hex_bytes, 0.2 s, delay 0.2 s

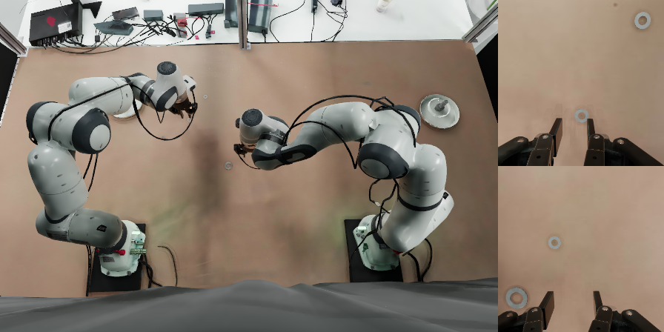R -1 1240 481, -1 100 1, 100 1 3, 48. L -303 1262 689, 0 100 -1, 100 0 3, 31. Camera 1309, 0 95 33, 100 1 0

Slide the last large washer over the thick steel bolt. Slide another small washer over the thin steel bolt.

7B36C98338008008007407FA80C828800800800A59
